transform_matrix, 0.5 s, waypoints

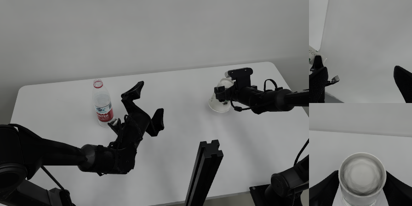R 372 -242 147, 81 14 -57, 15 -99 -3, 64. L 251 51 270, 89 -46 -4, 29 48 83, 99. Camera -235 102 834, 64 -9 -77, -13 -99 0
right matrix: 0.569 0.150 0.809 0.372 0.061 -0.988 0.141 -0.242 0.820 -0.031 -0.571 0.147; gripper: 0.064
left matrix: 0.362 0.291 0.885 0.251 0.746 0.478 -0.463 0.051 -0.558 0.829 -0.044 0.270; gripper: 0.099

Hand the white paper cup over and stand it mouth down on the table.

right matrix: 0.587 0.140 0.797 0.369 0.082 -0.990 0.114 -0.252 0.805 -0.002 -0.593 0.113; gripper: 0.062
left matrix: 0.361 0.292 0.886 0.251 0.747 0.479 -0.462 0.052 -0.559 0.828 -0.045 0.269; gripper: 0.100
